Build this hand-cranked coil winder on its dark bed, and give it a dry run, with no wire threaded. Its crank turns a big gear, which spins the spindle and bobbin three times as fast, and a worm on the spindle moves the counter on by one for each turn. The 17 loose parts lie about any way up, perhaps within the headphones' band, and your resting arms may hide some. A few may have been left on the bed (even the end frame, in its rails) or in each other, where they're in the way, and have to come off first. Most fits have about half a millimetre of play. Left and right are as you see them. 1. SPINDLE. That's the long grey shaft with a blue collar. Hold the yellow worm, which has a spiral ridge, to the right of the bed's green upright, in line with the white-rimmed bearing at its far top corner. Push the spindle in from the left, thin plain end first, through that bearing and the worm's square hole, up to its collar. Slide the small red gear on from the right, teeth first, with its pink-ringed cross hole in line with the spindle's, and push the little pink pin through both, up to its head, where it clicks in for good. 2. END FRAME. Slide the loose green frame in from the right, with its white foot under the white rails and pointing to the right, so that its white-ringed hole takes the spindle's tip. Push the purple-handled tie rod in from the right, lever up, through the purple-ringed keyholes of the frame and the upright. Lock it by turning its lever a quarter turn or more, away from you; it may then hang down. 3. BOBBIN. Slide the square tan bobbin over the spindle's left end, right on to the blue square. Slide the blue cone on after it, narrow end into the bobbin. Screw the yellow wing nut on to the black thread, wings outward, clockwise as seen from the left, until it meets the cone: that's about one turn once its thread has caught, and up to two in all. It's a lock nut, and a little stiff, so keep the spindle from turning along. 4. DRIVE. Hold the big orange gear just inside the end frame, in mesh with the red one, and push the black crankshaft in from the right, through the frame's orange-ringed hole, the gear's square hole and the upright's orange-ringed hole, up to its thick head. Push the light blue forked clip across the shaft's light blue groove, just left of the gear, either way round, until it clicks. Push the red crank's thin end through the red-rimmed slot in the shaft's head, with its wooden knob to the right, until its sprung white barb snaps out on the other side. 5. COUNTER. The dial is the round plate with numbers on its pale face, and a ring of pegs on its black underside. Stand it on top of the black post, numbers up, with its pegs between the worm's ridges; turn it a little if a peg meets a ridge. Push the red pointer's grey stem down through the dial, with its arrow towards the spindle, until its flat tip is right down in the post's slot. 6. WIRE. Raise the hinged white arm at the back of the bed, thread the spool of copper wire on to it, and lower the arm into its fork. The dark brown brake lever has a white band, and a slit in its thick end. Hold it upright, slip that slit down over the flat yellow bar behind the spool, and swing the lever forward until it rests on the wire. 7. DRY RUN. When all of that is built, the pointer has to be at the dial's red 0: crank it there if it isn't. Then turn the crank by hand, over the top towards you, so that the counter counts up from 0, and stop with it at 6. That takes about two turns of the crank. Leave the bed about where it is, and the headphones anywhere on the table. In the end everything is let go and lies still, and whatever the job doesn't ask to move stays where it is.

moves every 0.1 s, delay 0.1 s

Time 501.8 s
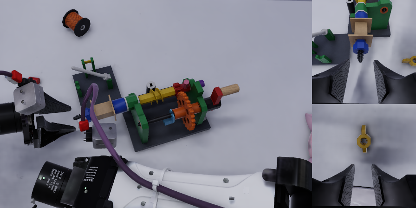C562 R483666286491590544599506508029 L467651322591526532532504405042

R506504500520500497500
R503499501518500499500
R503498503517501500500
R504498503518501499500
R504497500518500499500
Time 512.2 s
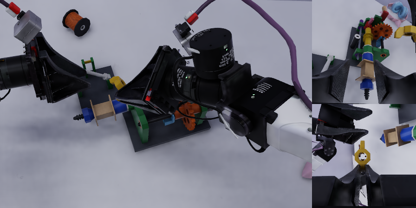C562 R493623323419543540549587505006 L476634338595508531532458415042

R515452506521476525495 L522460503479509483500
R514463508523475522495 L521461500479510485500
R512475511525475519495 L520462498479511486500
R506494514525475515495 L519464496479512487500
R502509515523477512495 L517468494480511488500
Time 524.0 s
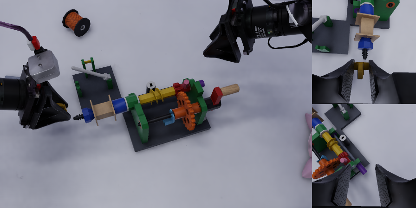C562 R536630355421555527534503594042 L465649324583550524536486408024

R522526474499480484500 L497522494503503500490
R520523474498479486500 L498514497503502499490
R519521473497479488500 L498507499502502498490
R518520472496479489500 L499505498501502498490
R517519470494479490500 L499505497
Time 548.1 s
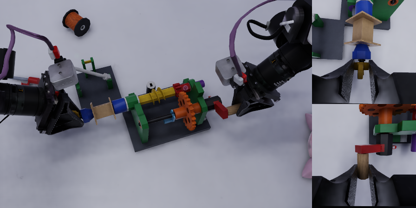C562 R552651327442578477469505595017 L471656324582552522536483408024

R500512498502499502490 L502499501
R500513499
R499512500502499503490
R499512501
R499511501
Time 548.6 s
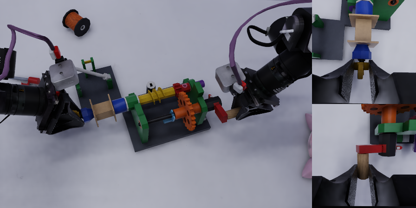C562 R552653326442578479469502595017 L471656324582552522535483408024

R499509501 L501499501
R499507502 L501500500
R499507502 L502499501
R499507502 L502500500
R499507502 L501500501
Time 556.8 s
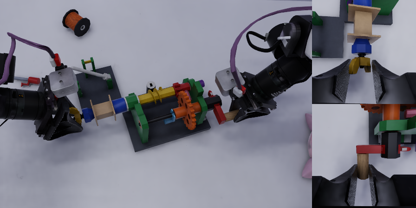C562 R553657326440577479468501595017 L470658324582553522533488406035

L501496501
hold
hold
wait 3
L499500501500499500493
L498499501499499500493
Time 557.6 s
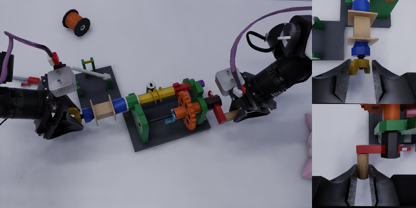C562 R553657326440577479468501595017 L471657324583551522532490406034

L499499501499499500491
L499499501499499500495
hold
hold
hold
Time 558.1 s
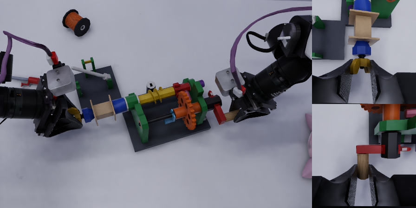C562 R553658326440577479468501595017 L470657324583551523533489406027

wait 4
L499500500495500498504
L498500500490500497500
L498500499485500495500
L499502497482501494500
L499504496481501493500
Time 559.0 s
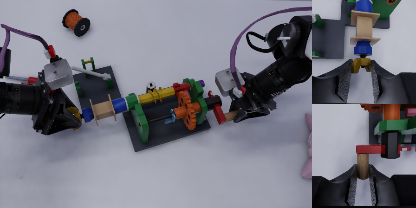C562 R553658326440577479468501595017 L470656324584550519533481408030

L499503496482501494500
L499503496487500495500
L499503496492500497500
L500503497496500498500
L501503497497501499500
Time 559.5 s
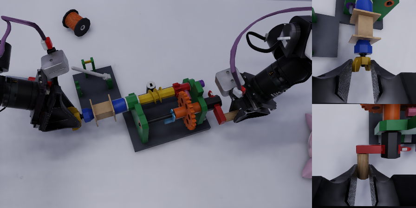C562 R553658326440577479468501595017 L469656324587548512532465412030

L501503498497501499500
L501503498497501499500
L501503498
L501502498
hold
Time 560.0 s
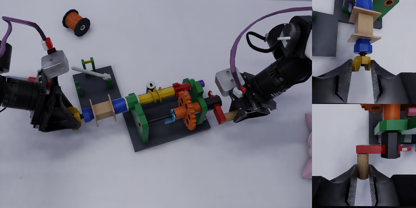C562 R553658326440577479468501595017 L469656324587548511532462413030

hold
hold
hold
hold
L501499501495501497500
L502498501489501495500
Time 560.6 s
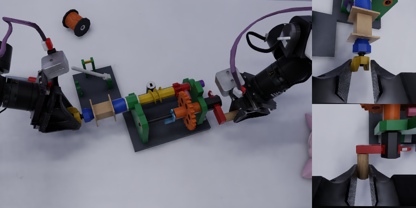C562 R553658326440577479468501595017 L469656323587548510531461413030

L503497501484501492500
L503497497481501492500
L502497497487501494500
L501496497493501496500
L501496497
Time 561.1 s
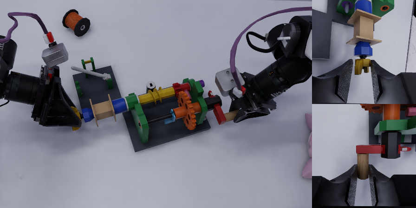C562 R553658326440577479468501595017 L470656324591542501527443422030

L500497498
L500498498
L500499498
hold
hold
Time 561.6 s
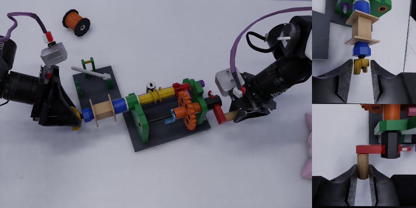C562 R553658326440577479468501595017 L470655324591541500526443422030

hold
L500499500500500500469
L499499500500500500469
L500499500500500500476
L500499500500499500476
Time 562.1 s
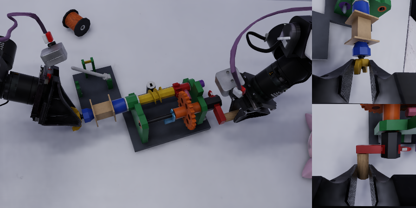C562 R553658326440577479468501595017 L470655324591540500525443422025

L500499500500499500476
hold
hold
L501500500
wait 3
L507500501
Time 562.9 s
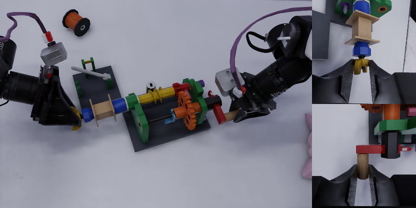C562 R553658326440577479468501595017 L470655324591540501526442423025

L508499501
L509499502
L508499503
L507499503503502501490
L507499502504503501490
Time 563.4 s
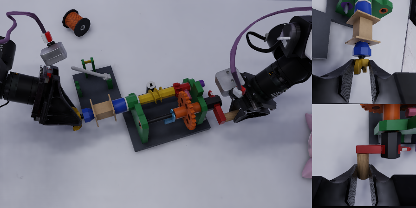C562 R553658326440577479468501595017 L470656324591540502528440425025

L506499502504503500490
L505499502504503500490
L505499502504503500490
L505499502504503500490
L505499501504503500490
L504499501504503500490
L504499501504503500490
L504499501504503500490
L504499501503502500490
L503499501503502500490
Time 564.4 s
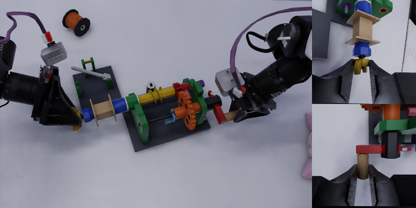C562 R553658326440577479468501595017 L470656324591540502528440425025

R500503501 L502499501502502501490
R499506501501499500490 L502499501
R499509501502499500490 L502499501
R499511502 L502499501
R499511503
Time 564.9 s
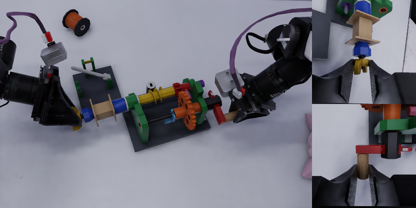C562 R553659326440577479468501595017 L470656324591540502527441424025

R498512504502499500490 L501499501
R498514506
R497516508 L500499500
R497516509
R496517511502499500490
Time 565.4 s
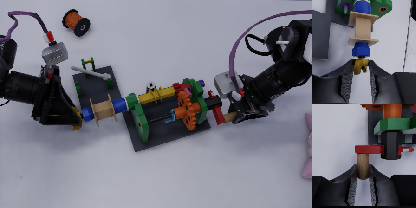C562 R552660327440577480468500595017 L470655324591541501527442423025

R495518513
R495519514
R495517516503499501490
R494515517503499501490
R494513517503500501490
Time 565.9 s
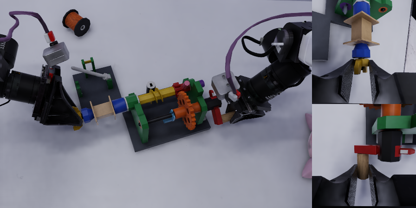C562 R552663328440577480468500595017 L471655324591542500527443422025

R494511517
R494509517 L499500501
R493508518502500502490
R494506515 L500500501
R495504514 L501500501
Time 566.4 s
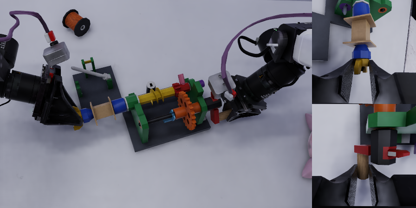C562 R551666331440578480468499595017 L471655324591542500526443422025

R495504514503500502490 L502500501
R495504514503500502490 L502500501
R495504514503500502490 L502500501
R495505514503500502490 L503500501
R495504513503500502490 L503500502
R495503513504500502490 L504500502
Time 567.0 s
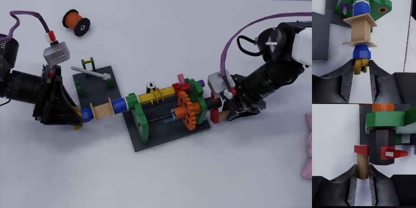C562 R551666332440577480468499595017 L471655324591542500526443422025

R497500506 L503500501
R498500504 L503500502
R498500504 L504501502
R498500504 L504500502
R498499504 L504500502
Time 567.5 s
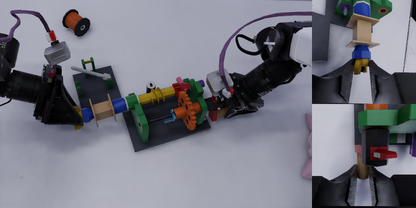C562 R550667333439577482467497595017 L472655324591542500527442423025

L503500501
R500498498 L503500501
R500498497 L503501501
R500498497 L503501501
R500498498 L502501501
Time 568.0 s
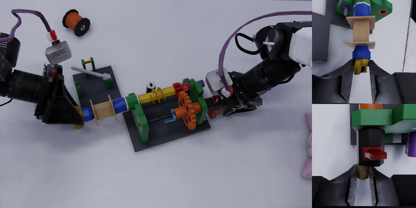C562 R550667335439577483467495594017 L472655324591542501528442424025

R500498498 L502500501
R500498497 L501500501
R500498498 L500500500
R500498498
R500499498
R500499498 L499500500
R500499498
R499499501 L498500499
R498499503 L498500499
R497500506 L498500499
R497500507
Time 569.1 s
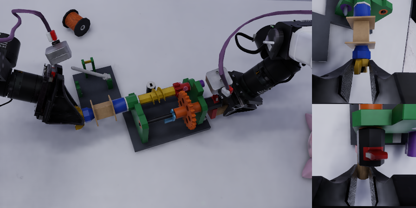C562 R550667335439577482467496594017 L472655324591542501528441424025

R496500508 L498500499
R495500510 L499500499
R495500512
R494500514503500501490
R494499513503500501490 L500501499
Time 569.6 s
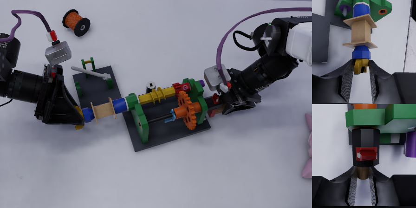C562 R549667336439577480468499595017 L472655324591541500526443422025

R494498514503500501490 L501501500
R494498513504500501490
R495498512504500501490 L502500500
R495498512505500501490
R495498512505499502490 L501500501
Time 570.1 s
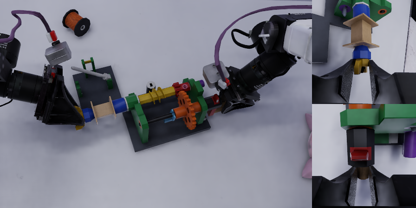C562 R549667337440577479468501595017 L472655324591541500526443422025

R495498511505499502490 L501500501
R495498511505499501490 L502500501
R495499511505500501490 L502500501
R496498511505500502490 L502500502
R496499510505500502490 L501500501
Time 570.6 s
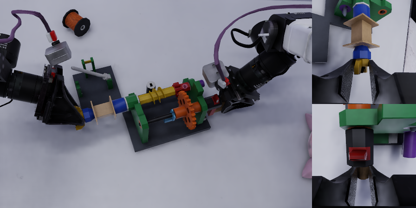C562 R549667337440577479468501595017 L472655324591541501527442423025

R496499510505500502490 L500500501
R497498507504500501490 L500500501501500500514
R498498505503500501490 L500500501501500500514
R499498503502500500490 L501500501501500500513
R501499499500500500516
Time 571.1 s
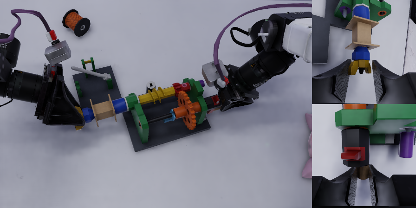C562 R548667338439577480468499595017 L472655325592540501526443422037

R502499495498500499516 L499502496
R502500495498500499515 L499503496497500501500
R504502490496500499500 L499503495497500502500
R504503488495500498500 L499503496497500502500
R504503488495500498500 L499503496497500502500
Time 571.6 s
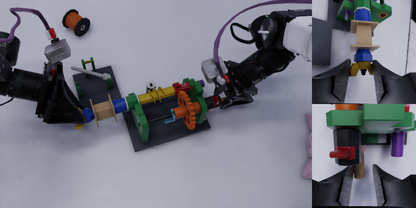C562 R548666341439577483468495595032 L472655326592539502526444421038

R504503488495500498500 L499503496497500502500
R504503489496500499500 L499503496497500502500
R504503490496500499500 L499502496
R503503490496500499500 L499502497
R503503490496500499500 L499502497
R503503491497500499500 L499502497
R503502493 L499502497
R502500497 L499502497
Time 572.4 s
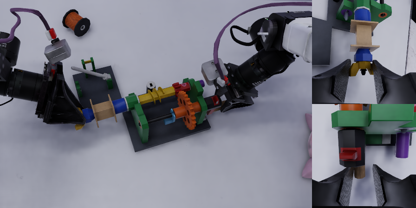C562 R548667339439577481468498595032 L472655326592540502526444421038

R502498500 L499502497
R501498501 L499502498
R501498501 L499501498
R500498502
R500498502
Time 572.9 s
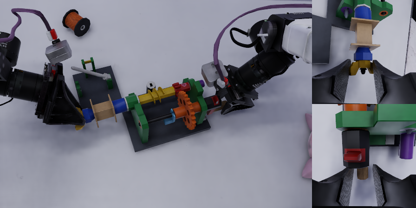C562 R548667338439577480468499595032 L472655325591541501527443422038

R501498502
R501498502
R501499502
R500499501
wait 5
L501500500500500499524
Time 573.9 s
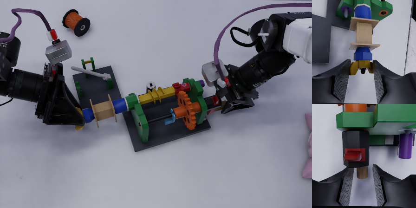C562 R548667338439577480468498595032 L472655325591541501527443422038

L501500500500500499524
L501500502501500499517
L501499507505500499500
L501499508506500499500
L501499508506499499500
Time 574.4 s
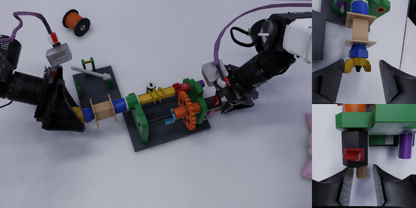C562 R548667338439577480468498595032 L472655323591542499527439425062

L501499508506500499500
L501499506505500499500
L501497505504500499500
L500497503
L500498501
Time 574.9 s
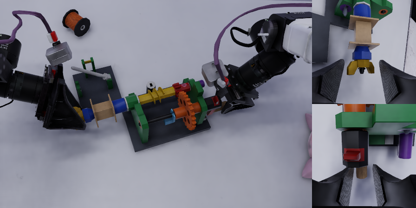C562 R548667338439577480467499595032 L472656324591541501526442423062

hold
hold
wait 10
R507491502 L487493500
R514483505 L475487499500500501500
R518476506 L472486503496500508500
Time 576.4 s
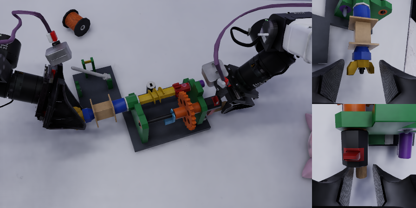C562 R548667338439577480467498594032 L471655324591541500526442423062

R522471508 L472486510494499515500
R517479503 L480492510490499523500
R510488497497500499500 L483502507486498528500
R504495494496499499500 L484506505484496530516
R502497496497499499500 L484508506483494531516
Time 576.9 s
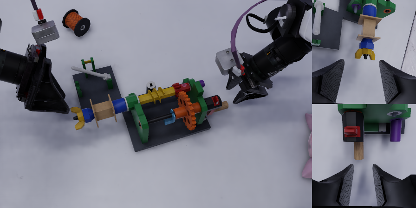C562 R554660341439577482468496595032 L464647330584554503537446425064

R502497498 L482507508484490532512
R501497499 L480506510485488533500
R501498500 L480503511487486533500
L479500512489484532500
L478500513491482532500
